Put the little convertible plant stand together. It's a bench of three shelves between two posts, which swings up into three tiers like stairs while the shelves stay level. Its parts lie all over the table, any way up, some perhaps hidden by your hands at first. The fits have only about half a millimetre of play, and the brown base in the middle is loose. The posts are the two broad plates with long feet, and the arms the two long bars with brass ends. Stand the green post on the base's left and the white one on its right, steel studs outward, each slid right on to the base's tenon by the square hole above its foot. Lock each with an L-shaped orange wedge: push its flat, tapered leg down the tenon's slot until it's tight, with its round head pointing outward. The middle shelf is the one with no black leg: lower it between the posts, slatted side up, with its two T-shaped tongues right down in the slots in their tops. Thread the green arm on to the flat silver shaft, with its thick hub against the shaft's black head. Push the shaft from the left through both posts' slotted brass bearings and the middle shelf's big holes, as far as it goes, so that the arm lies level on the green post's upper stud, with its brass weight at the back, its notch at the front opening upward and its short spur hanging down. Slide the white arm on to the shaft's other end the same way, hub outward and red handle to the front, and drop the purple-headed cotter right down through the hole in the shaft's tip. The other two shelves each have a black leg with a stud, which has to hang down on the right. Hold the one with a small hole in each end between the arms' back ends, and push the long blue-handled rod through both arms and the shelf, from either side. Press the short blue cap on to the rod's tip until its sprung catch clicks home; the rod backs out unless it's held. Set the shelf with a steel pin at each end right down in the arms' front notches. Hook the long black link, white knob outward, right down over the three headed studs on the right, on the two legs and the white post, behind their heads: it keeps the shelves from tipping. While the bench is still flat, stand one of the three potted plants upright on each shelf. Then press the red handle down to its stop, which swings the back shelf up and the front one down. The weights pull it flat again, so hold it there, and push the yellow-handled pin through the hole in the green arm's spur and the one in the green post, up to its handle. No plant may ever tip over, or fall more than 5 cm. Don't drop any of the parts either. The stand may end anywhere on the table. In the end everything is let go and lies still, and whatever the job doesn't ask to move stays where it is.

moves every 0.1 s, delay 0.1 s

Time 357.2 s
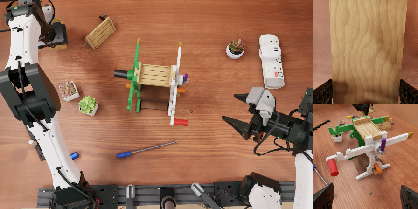C573 R542662300422542546552501586076 L406709374496596526598499518061

R500500500500500500508 L515476492504507504490
L518466492510510507490
L520467490513513510490
L521474487513514511490
L520485483511514512490
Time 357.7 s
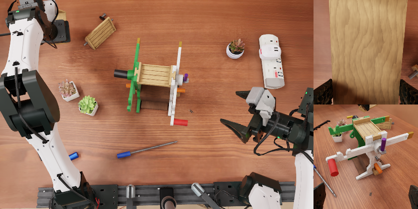C573 R542662300422542546552501586083 L413694373493588547600505505061

L519493481509513512490
L519494481509513513490
L518491482511513513490
L518489483512513514490
L518490483511513514490
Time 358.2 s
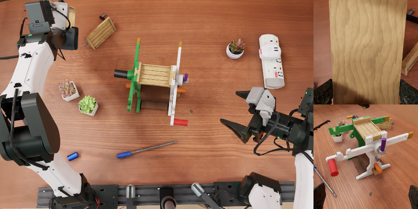C573 R542662300422542546552501586083 L421687369491575566598519491061

R497495504498500500500 L519492484511513513490
R493489507497499500500 L521494484511514512490
R487483515492500501500 L521494484511514512490
R481477521488500503500 L521494484511514513490
R476476526483502506500 L522494485511514513490
